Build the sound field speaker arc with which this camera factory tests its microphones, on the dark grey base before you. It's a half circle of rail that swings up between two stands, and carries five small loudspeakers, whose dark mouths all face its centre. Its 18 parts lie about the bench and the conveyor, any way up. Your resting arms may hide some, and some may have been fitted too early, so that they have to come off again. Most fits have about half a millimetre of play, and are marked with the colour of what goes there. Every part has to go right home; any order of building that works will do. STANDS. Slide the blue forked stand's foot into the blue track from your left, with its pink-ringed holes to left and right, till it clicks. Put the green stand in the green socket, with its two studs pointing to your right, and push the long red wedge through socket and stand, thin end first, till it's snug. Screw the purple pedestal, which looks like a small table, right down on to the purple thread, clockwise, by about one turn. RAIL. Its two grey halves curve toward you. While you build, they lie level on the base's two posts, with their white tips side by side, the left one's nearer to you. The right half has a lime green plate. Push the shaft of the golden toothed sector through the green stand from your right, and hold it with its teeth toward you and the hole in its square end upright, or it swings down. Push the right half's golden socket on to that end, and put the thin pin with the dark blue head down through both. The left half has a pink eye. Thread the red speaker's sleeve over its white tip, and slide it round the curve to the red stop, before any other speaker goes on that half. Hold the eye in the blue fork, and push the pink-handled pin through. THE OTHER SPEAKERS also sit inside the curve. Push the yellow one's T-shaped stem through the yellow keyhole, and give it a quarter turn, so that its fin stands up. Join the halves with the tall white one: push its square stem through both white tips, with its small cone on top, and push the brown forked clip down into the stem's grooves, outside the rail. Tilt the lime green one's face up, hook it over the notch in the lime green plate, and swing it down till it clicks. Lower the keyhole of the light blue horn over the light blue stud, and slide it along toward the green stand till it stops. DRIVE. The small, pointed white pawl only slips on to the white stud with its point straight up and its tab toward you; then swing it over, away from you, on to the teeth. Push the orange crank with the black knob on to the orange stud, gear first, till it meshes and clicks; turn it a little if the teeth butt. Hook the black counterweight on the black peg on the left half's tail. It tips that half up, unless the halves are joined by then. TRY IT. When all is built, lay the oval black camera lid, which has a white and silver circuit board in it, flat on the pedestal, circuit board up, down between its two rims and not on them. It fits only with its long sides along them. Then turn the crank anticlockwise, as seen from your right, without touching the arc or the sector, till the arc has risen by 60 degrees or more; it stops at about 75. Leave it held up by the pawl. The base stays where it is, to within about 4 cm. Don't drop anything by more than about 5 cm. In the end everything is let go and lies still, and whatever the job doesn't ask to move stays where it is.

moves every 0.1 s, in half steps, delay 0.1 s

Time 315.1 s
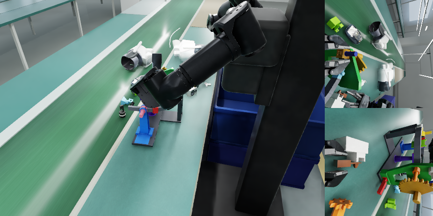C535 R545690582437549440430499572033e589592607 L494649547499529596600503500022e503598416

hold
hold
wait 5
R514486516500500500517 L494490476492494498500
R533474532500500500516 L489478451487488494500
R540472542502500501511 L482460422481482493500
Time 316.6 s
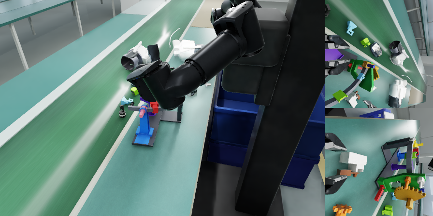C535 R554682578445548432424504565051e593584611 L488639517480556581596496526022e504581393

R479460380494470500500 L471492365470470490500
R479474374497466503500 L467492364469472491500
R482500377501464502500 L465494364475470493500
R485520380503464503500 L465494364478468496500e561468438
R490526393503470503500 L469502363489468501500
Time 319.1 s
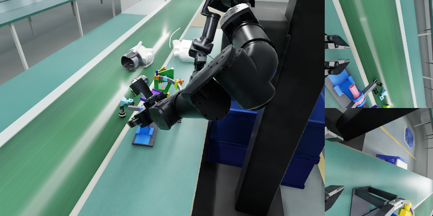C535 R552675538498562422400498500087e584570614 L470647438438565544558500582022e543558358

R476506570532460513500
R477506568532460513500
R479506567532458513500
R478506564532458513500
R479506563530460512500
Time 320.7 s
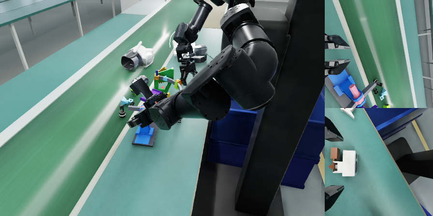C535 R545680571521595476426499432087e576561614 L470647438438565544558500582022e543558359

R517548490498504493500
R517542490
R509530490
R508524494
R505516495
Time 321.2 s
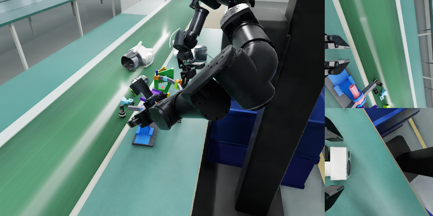C535 R547689569523594473425500434087e570566612 L470647438438565544558500582022e543558359

R503512497
R501506498
hold
hold
hold
R499502502500502500464
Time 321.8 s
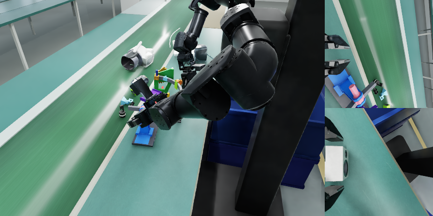C535 R548690568523594473425500434087e569567612 L470647438438565544558500582022e543558359

R500500500500502500464
R500500500500500500474
R500500500498500499489
R500500500498500499489
R500500500500500500489
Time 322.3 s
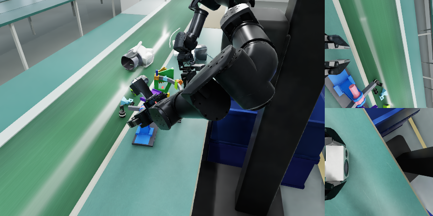C535 R548691569523593473424500434064e569567612 L470647438438565544558500582022e543558359

hold
hold
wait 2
R500474500
R500448500
R490422491493516496490
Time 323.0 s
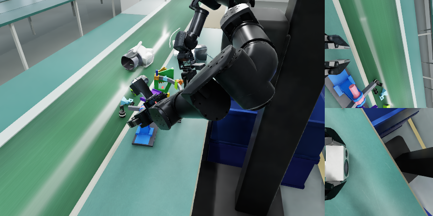C535 R548688568524593473425500434064e572566612 L470647438438565544558500582022e543558359

R481410480486532492490
R472396474482542489490
R469386471480548488490
R467384470478550488490
R467382468478550488490
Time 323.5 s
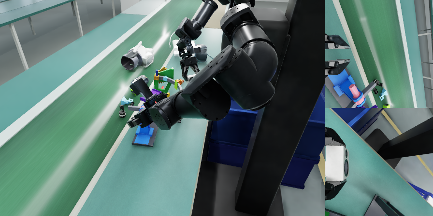C535 R545663562523585453408503461064e588560616 L470647438438565544558500582022e543558359

R467382468478550488490
R468380466478550488490
R465390463478550488490
R462398456478548488490
R451434439478548488490
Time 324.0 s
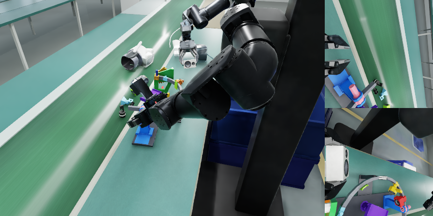C535 R538636552508571430401515504064e606560615 L470647438438565544558500582022e543558359

R441464421478548488490
R440488409480544482490
R442498403480544482490
R444508402481542480490
R447514400479542480490e387482496
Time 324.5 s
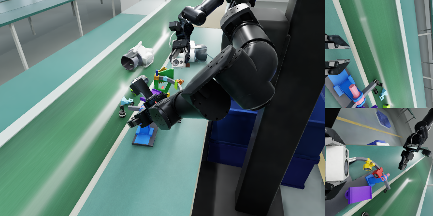C535 R520628532480556420415531543064e594557616 L470647438438565544558500582022e543558359

R448530409480542482490
R455544415480540482490
R468550427482534483490
R476546435484526483490
R484536452489520489490
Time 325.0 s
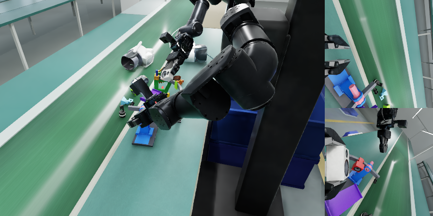C535 R506634512457547423441550563064e570559613 L470647438438565544558500582022e543558359

R487526463492514492490
R495514480495508495490
R500504492
hold
hold
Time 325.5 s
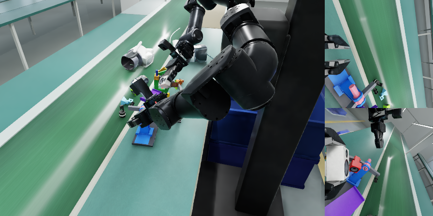C535 R503639506452546425450556566064e563565609 L470647438438565544558500582022e543558358

hold
hold
L508482515504496495538
L517464530507492489538
L520438549510492486527
L523428558509490482509
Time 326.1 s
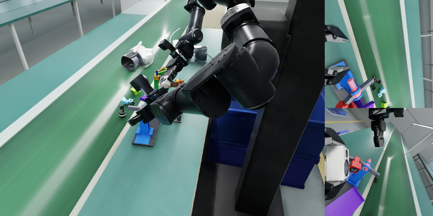C535 R504638506452545425450556566064e563565609 L473643442440568544554494584055e543558359

L531426577513490477500
L538430589514492473500
L544454605515496469500
L545472614517498467500
L553488616518502465500
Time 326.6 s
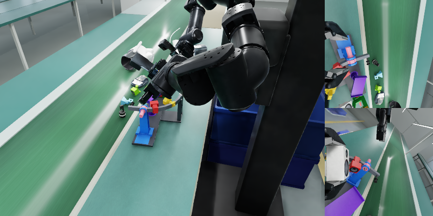C535 R504638506452545425450556566064e563565609 L484631462456577547541471586060e536560362

L554492614516504465500
L549496607516506465500
L546496604516508465500e441562556
L538498587514508471500e455558550
L536500574513508475500
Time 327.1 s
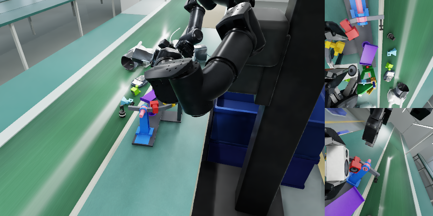C535 R504638506452545425450556566064e563565609 L497629489484579559531447579060e518572373

L527502551510506480500
L518500540508506486500
L509500519504502493500
L502500507
hold
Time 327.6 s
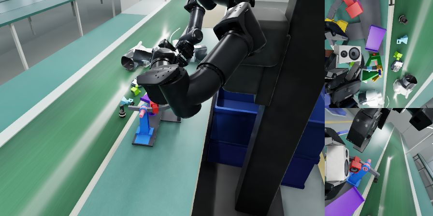C535 R504638506452545425450556566064e563565609 L502629500497576565527438574060e513579380

hold
hold
L500518515
L498534531
L500538531
L501534527
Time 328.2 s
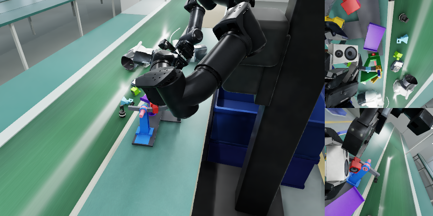C535 R504638506452545425450556566064e563565609 L502633504497576565527438574060e511582383

L499524518
L501518513
L498508506
L499504502
hold
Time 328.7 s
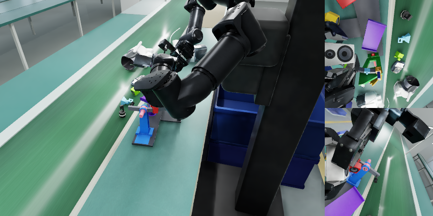C535 R504638506452545425450556566064e563565609 L502638507498576565527438574060e510585387

hold
L498500499499500502472
L498500499499500502472
L500500500500500500480
L500500500500500500489
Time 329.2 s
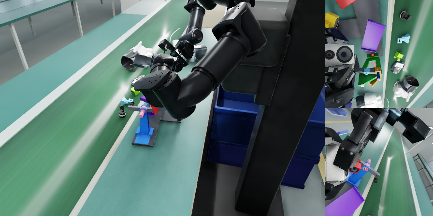C535 R504638506452545425450556566064e563565609 L502638507497576565527438574044e510585387

L500500500500500500489
L500500500500500500489
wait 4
R500500500500500500514
R500500500500500500513
R500502500500500500510
hold
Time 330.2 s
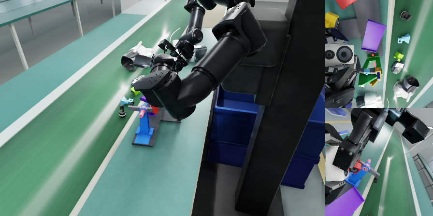C535 R504638506452545425450556566074e564565610 L502638507497576564527438574044e510585387

hold
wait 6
R507492512
R514486523
R517476538501496498500 L498498501501498498490
R517470544499494496500 L494496500499494496490
